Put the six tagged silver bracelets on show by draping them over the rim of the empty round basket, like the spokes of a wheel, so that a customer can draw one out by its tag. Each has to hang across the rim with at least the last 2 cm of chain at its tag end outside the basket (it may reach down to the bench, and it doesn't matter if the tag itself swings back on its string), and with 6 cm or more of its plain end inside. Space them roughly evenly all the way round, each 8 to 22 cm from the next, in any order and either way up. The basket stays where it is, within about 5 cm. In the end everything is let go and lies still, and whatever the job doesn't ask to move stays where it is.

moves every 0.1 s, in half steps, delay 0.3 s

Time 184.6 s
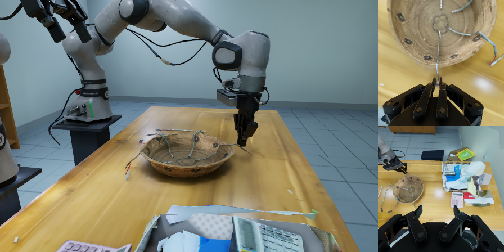C518 R445503390543590491483498401089e301450428 L543586467491600498476500597025e457476534

L510506496500510497500
L509506498500508497500
L506506498500506497500
L504506499
L503504497
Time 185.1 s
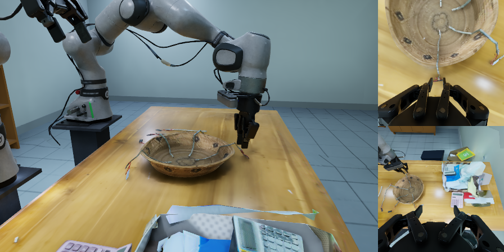C518 R445503390543590491483498401089e301450428 L544586467491600498478500597034e457477534

L503500497
L503500497
hold
hold
hold
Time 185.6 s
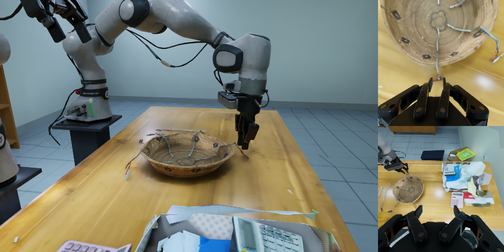C518 R445503390543590491483498401089e301450428 L545587467492600499480500598034e457478533

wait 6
L497472500
L497442500
L495414504
L489392509
L481382514501498504500
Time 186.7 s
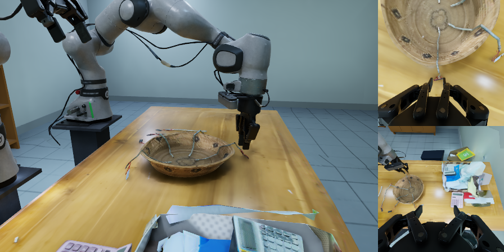C518 R445503390543590491483498401089e301450428 L546586467493600498480501598034e457477533

L475410517502498506500
L463418534504494507500
L452426549504488507500
L446422563505484509500
L448436556505486509500
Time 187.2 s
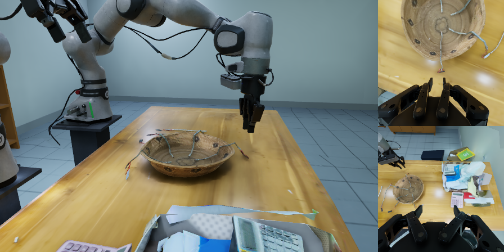C518 R445503390543590491483498401089e301450428 L548569466496600497479502598034e454470535

R503510516 L440442568504482507506
R508518533500500503500 L430450579504478507506
R511528549501500504500 L425454591505474506505
R511524546 L437464573504480505500
R514530559503500503493 L435466578504478502500
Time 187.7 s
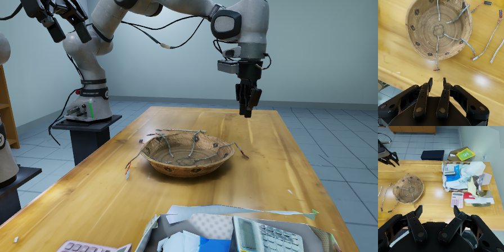C518 R445503390543590491484498401089e301450428 L544560474494600497473501596040e450459539

R517536572504500505493 L433470582503476500500
R521544585504502505494 L430470590503472500500
R520536570 L438474575501478502500
R522538571503502503500 L436472579503476500508
R523542573503502503500 L435472580503474500508
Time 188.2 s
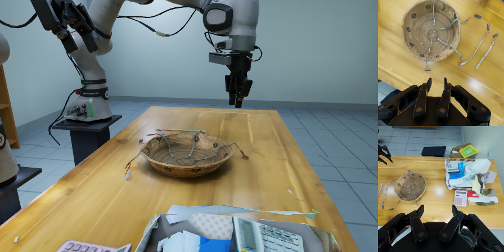C518 R446509401539592491485497401082e302449427 L538555487494600498462499592040e444448546

R525546584504502505500 L430470587502472499505
R522538568 L438474572502478499500
R523540573504500505492 L436472576502476499500
R524542577504500505492 L435472578502474499500
R525548587504502505494 L431472586502472499500
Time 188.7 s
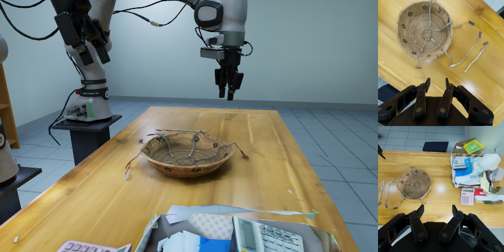C518 R448516413535593492485497401082e305445425 L532551500494600498451498587048e436439551

R520538572 L438476569502478499500
R522540574504502505500 L438474572502478499508
R523540578504502505500 L437474573502476499508
R525544590504502505500 L433472582502472499506
R523534575 L441476567502476499500
